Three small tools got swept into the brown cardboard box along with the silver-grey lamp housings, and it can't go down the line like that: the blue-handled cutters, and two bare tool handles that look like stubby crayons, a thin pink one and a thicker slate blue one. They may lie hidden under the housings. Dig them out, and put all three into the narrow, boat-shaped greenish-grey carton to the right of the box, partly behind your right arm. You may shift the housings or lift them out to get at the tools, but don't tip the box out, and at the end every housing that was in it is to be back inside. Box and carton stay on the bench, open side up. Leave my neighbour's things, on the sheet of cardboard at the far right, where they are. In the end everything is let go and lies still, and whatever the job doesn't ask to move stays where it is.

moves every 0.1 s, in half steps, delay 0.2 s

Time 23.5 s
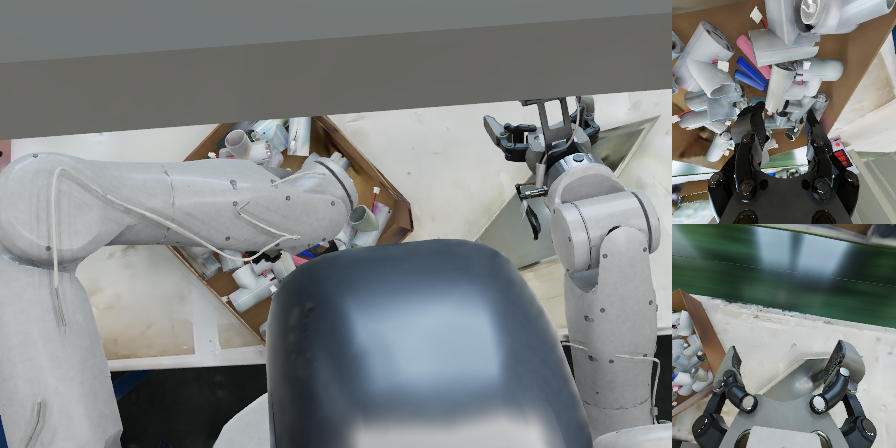C580 R566765338484559579597494524121e588758215 L480795295474597499421478442050e440684282

L509496513495538508500
L504494518497538510500
L503498512500522506500
L499498508502506502500
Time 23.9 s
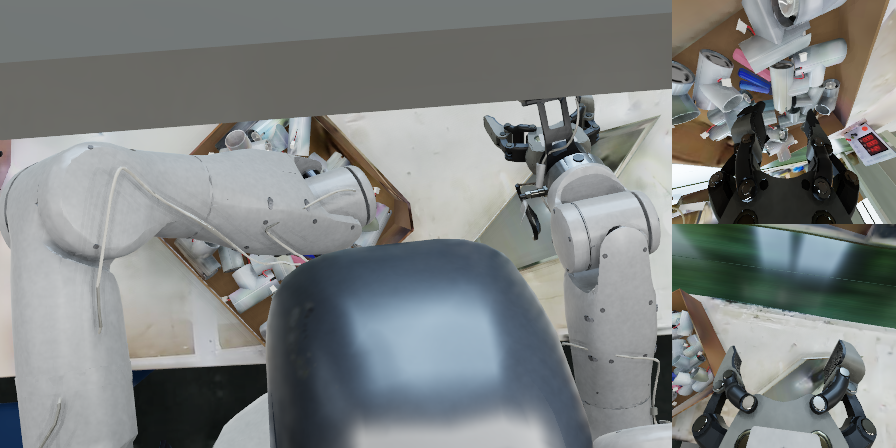C580 R566765338484559579597494524121e588758215 L483795297470596502410473467050e449679284

hold
hold
hold
L490526505504500502500
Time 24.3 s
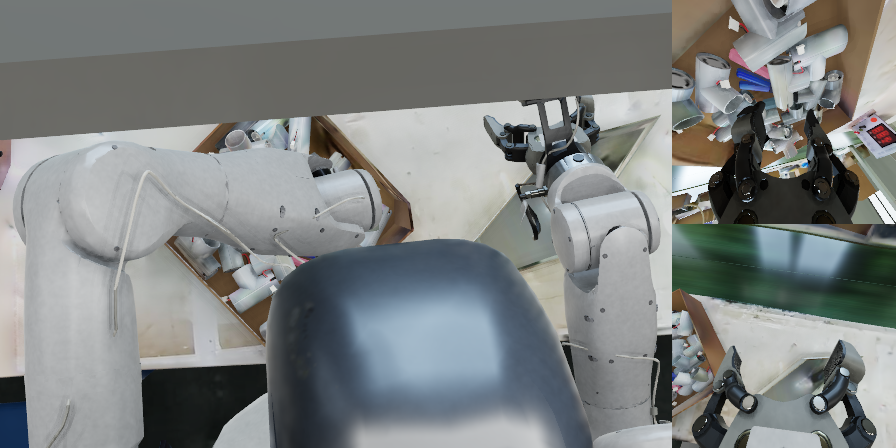C580 R566765338484559579597494524121e588758215 L483795298469595503409472470050e453679284

L481552506508498505500
L482550499504498504500e540516501
L489534493e544498500
L488522505
L490516503
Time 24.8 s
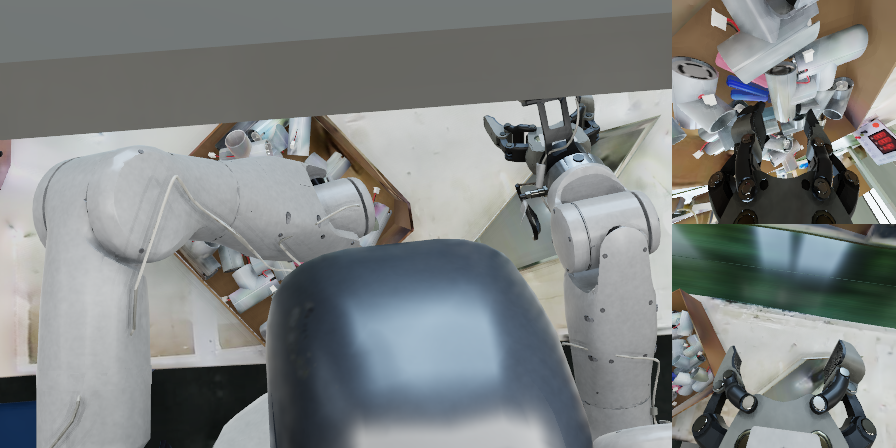C580 R566765338484559579597494524121e588758215 L481803298468595505410472467050e456681284

L498512498e530494496
L500506496500500500468e530490496
L498498504502502502468
L498500502502500502481
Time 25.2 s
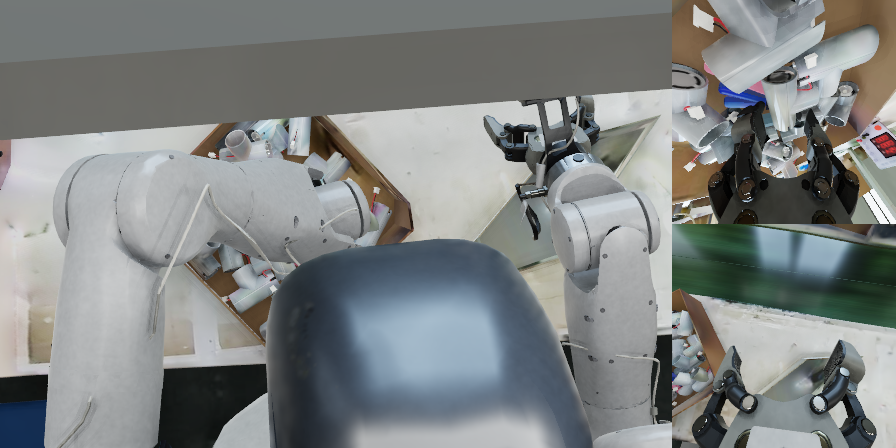C580 R566765338484559579597494524121e588758215 L479806299468595506410471467038e461681284

L498500500500500502489
L500500498500500500489
L500500500500500500489
L500490498
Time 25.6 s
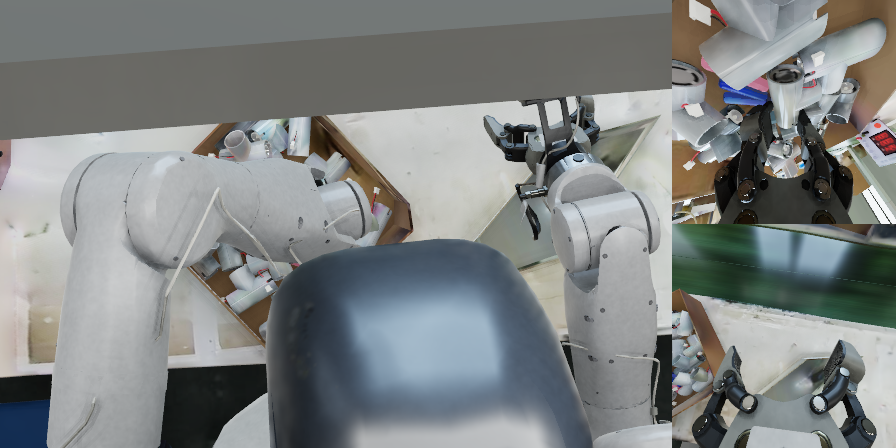C580 R566765338484559579597494524121e588758215 L479806299467594506410471467030e462680283

L500478498
L500462500
L498450502e515444491
L500468504e517458493
